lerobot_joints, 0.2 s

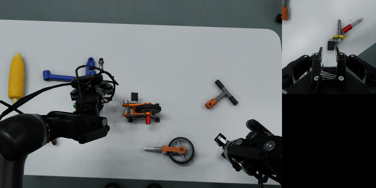R joints 100 -39 -55 113 9 -18 -26, 276 -306 73, 15 -10 -98, -67 -74 -3, 34. L joints -85 -1 42 -69 14 19 35, 502 140 53, 63 12 -77, 18 -98 0, 35. Camera 158 -27 1044, 30 0 -95, 1 -100 0
{"right_j1.pos": 99.9, "right_j2.pos": -39.5, "right_j3.pos": -54.9, "right_j4.pos": 112.6, "right_j5.pos": 9.0, "right_j6.pos": -18.0, "right_j7.pos": -26.2, "right_grip.pos": 39, "left_j1.pos": -85.3, "left_j2.pos": -1.0, "left_j3.pos": 42.2, "left_j4.pos": -68.6, "left_j5.pos": 14.3, "left_j6.pos": 19.5, "left_j7.pos": 35.2, "left_grip.pos": 39}

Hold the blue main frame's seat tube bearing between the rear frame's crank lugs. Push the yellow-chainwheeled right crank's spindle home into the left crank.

{"right_j1.pos": 98.3, "right_j2.pos": -37.8, "right_j3.pos": -54.3, "right_j4.pos": 111.7, "right_j5.pos": 10.1, "right_j6.pos": -19.5, "right_j7.pos": -26.4, "right_grip.pos": 40, "left_j1.pos": -86.4, "left_j2.pos": -2.1, "left_j3.pos": 44.4, "left_j4.pos": -68.7, "left_j5.pos": 11.5, "left_j6.pos": 19.8, "left_j7.pos": 33.5, "left_grip.pos": 41}
